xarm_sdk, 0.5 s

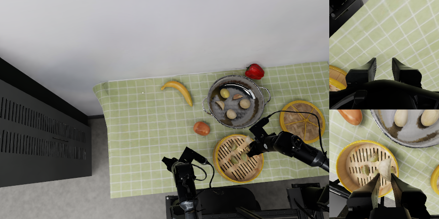R 237 -36 126, 6 7 -100, 50 -86 -3, 25. L 175 299 131, 9 1 -100, 60 80 6, 29. Camera 179 356 1058, 26 -3 -97, -9 -100 0
right.set_servo_cartesian([236.5, -36.5, 125.5, -178.2, -5.2, 30.1])
right.set_gripper_position(209)
left.set_servo_cartesian([175.0, 298.9, 130.8, 176.8, 3.7, 143.2])
left.set_gripper_position(251)

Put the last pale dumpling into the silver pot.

right.set_servo_cartesian([328.6, -48.1, 122.6, -179.3, -10.5, 30.6])
right.set_gripper_position(116)
left.set_servo_cartesian([175.2, 299.0, 131.0, 176.8, 3.7, 143.2])
left.set_gripper_position(256)
